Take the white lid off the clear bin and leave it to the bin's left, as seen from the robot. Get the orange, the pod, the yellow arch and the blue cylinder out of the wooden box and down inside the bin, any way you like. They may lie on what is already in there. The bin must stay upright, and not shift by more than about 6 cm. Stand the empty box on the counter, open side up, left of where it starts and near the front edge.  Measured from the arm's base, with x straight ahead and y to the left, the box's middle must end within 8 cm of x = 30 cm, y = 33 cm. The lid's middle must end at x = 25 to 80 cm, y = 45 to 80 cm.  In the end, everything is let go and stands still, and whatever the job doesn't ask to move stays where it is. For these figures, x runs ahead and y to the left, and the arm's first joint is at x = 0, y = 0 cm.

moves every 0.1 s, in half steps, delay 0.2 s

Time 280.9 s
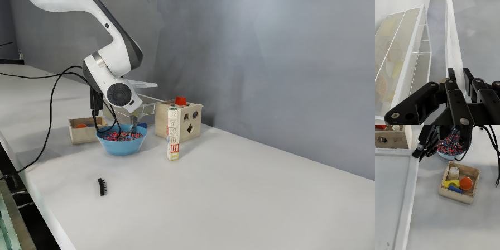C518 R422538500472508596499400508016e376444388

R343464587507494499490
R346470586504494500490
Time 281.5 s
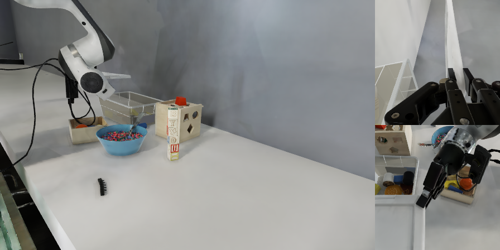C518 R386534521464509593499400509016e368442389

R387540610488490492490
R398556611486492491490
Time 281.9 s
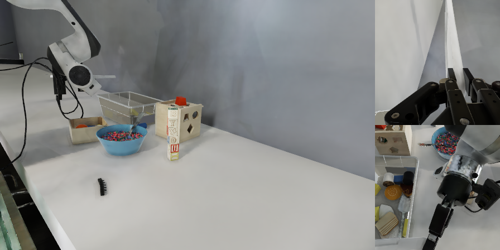C518 R366539533458517589493401516016e365444398

R452582581484502492490
R462582575484504492490
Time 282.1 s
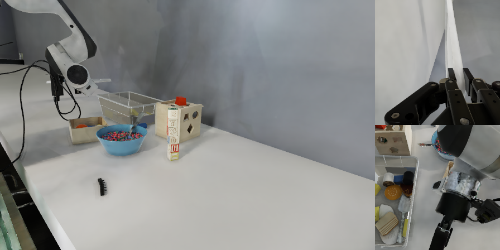C518 R359546539456523587490403521016e364447404

R472582564481506493490
R477580553482504491490
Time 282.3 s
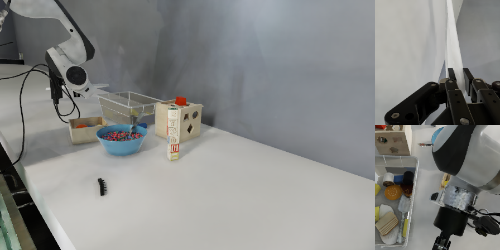C518 R356553543457529585487404526016e363449410

R486576538479504492514
R497576525476506491500
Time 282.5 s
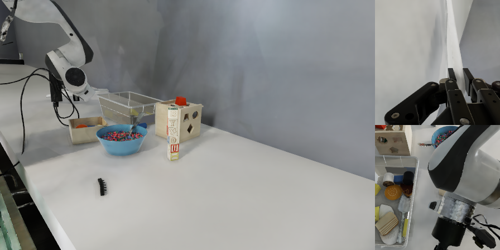C518 R354559546458534584484406530017e362452415

R503592508468506487511
R498590504468502487505
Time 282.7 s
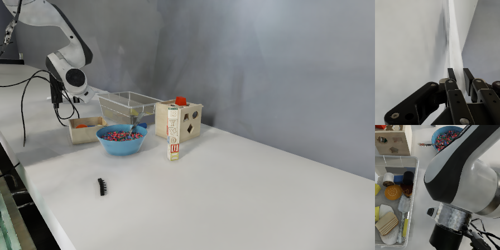C518 R354563548459539583483408534023e361454418

R497576505473500487505
R499564506475500488507
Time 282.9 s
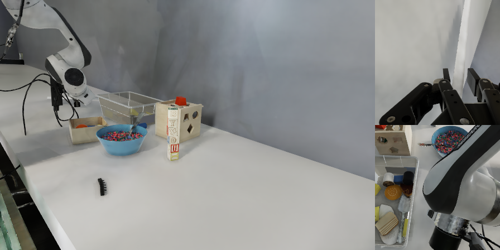C518 R354571547462547579480412543029e361456421

R500552504480502490509
R497536507486502493500
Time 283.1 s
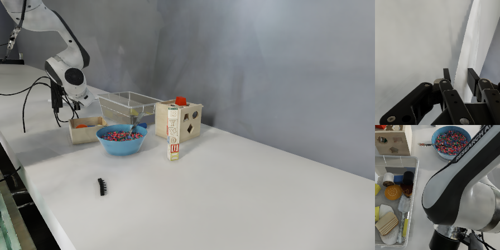C518 R354576547463554576476416548035e360457424

R496520509493502497500
R496508509
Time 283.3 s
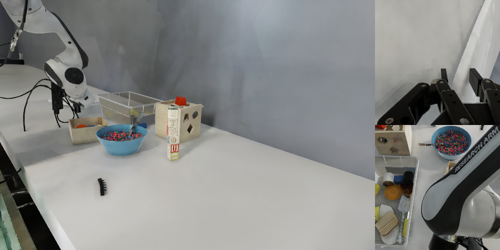C518 R355580546465558574475418552038e359459425

R496500509
R496498509
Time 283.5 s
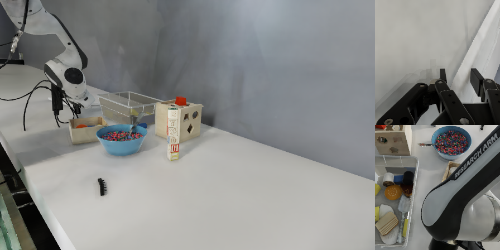C518 R355581547465559573474419553038e359459426

R494496508
R495498506
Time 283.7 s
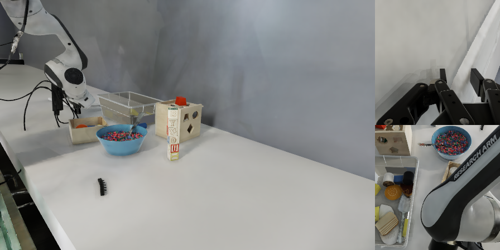C518 R355581547465559573474419553038e359460426

R496500505
hold
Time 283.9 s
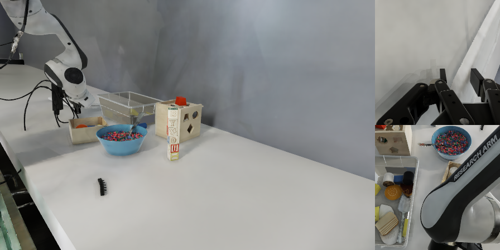C518 R354580547465559573475419553038e359460426

hold
hold
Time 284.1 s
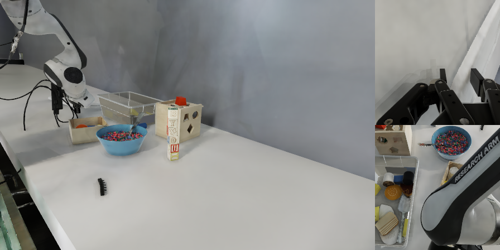C518 R354580548465559573475419553038e358460426

hold
hold
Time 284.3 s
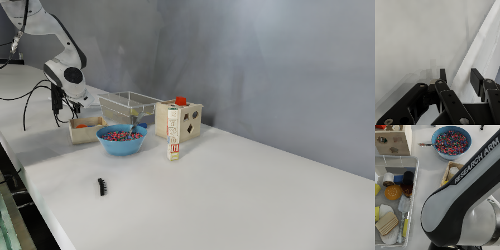C518 R354581548465559573475419553038e358460427

hold
hold
hold
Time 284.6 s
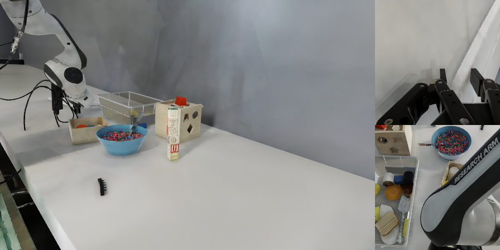C518 R354581548466559573475419553038e358460427

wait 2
R501498494
R503496490
R509492477
R515488465
R517472451496500503500
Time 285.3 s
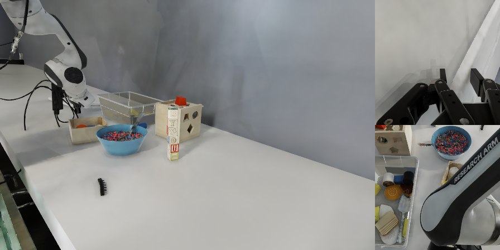C518 R355581548466559573475419553038e358460427

R518454440493502505500
R519422434487508509500
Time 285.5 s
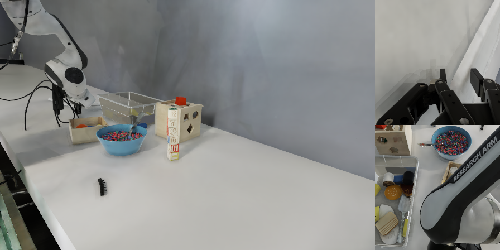C518 R356581547466560573474420554038e359459426

R519396432481514513500
R528384423472510513500
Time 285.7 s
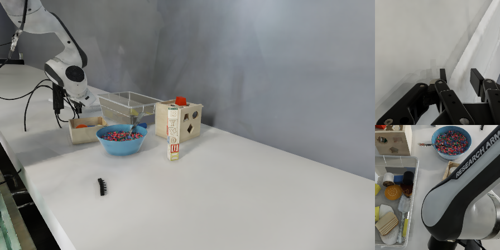C518 R358578544466562571476422557038e359457423

R531388413467506513500
R525420421472504511500
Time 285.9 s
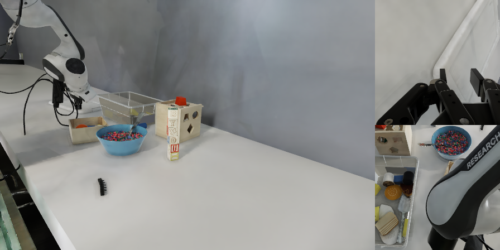C518 R360571541467566568480425563038e359453417

R533442412469496509500
R526472417472492509500
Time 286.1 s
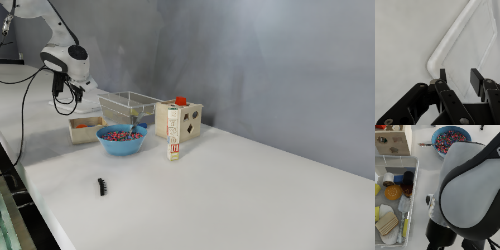C518 R363562538466570563482430569038e360449411

R541474400460484510500
R556470383448476511500
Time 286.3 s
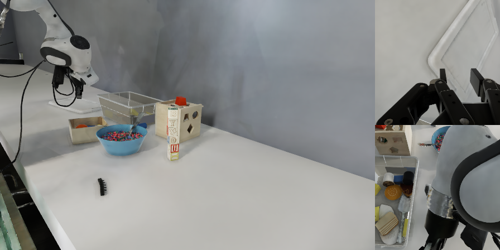C518 R365560535466573559482433572038e361447407

R572460368439470511500
R582452366437470512494
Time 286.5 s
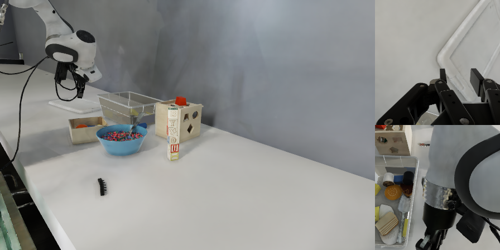C518 R369558528461580546477444579038e363446403

R583450373437470512494
R579470382441470512495
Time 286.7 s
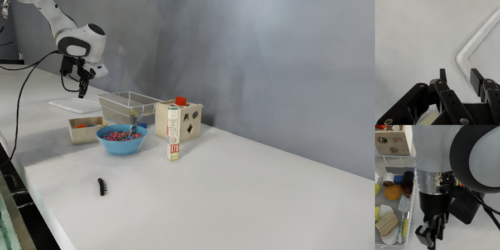C518 R376555518457586529471457586037e366445400

R574490391445472509500
R574520402451474510500
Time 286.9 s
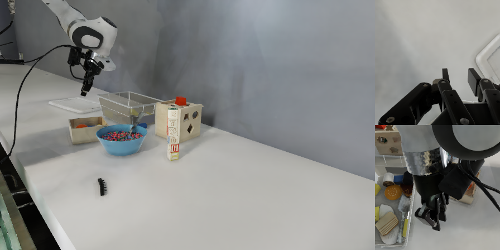C518 R383551508454588512466470589032e368445400

R571538408454476509500
R567544415460478510500
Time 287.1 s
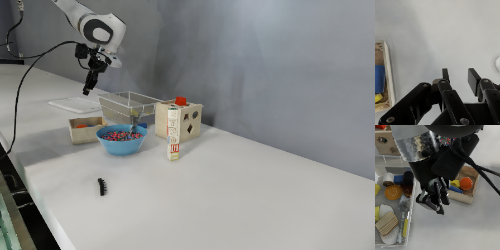C518 R389551500453588498461481590032e370446402

R563542419464478510500
R547530438472480511500
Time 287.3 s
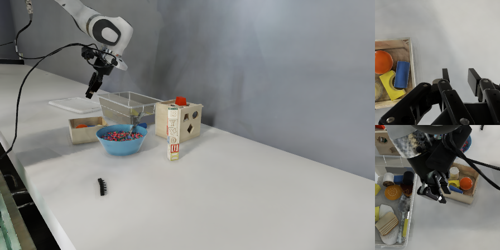C518 R395555493453587486457491590032e372448406

R531518455481484511500
R515504474490488511500
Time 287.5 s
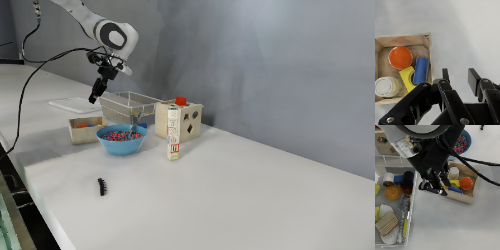C518 R400558487453585477454499589032e374451410

R502496486496490509500
R496490489497492510500
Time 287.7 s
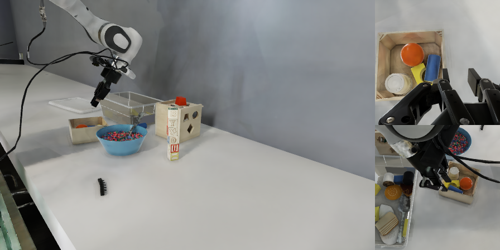C518 R401560486453584474453501588032e375452412

R494488490500492509500
R494488490500492509500
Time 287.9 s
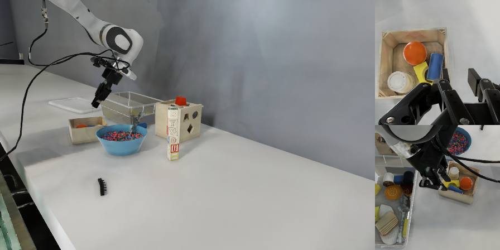C518 R402560485453584472452502588032e375452413

R494490490500492509500
R495492493500494509500
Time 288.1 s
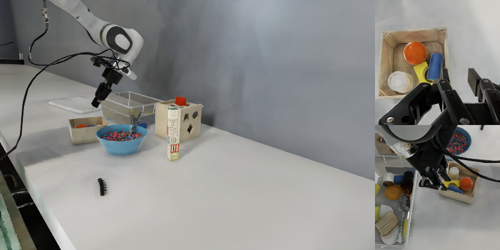C518 R402560485453584472451502587032e375452413

R497496496499498506500
hold
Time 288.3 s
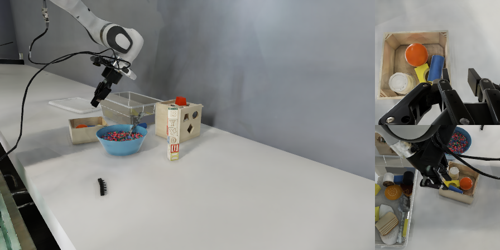C518 R402559484452583471450501586032e375453413

R496502503
R496502505
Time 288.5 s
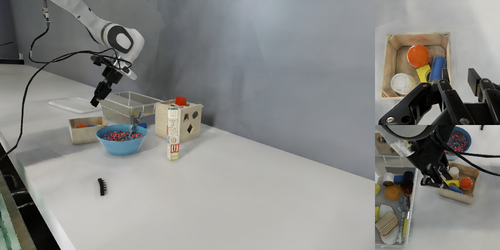C518 R402559483451582470449501586032e376453413

R496500505
R496498503
